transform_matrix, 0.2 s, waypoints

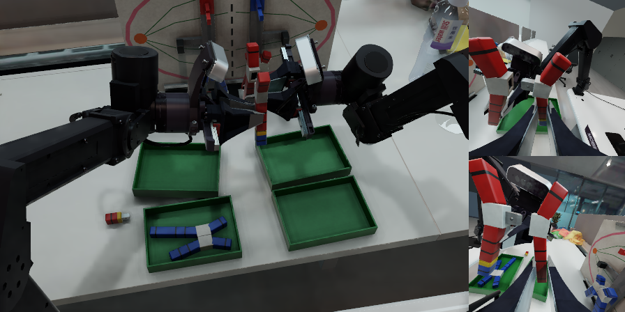R 369 7 194, -6 99 12, 98 4 21, 16. L 302 12 219, -2 -99 -14, -97 -1 24, 16. Camera -148 109 715, 60 -8 -79, -14 -99 0
right matrix: -0.202 0.977 -0.063 0.369 -0.129 0.037 0.991 0.007 0.971 0.208 0.118 0.194; gripper: 0.016
left matrix: 0.241 -0.970 -0.021 0.302 -0.136 -0.012 -0.991 0.012 0.961 0.242 -0.135 0.219; gripper: 0.016

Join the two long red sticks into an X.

right matrix: -0.203 0.977 -0.063 0.369 -0.129 0.037 0.991 0.007 0.971 0.210 0.119 0.194; gripper: 0.000
left matrix: 0.234 -0.972 -0.002 0.314 -0.145 -0.033 -0.989 0.013 0.961 0.232 -0.149 0.216; gripper: 0.000
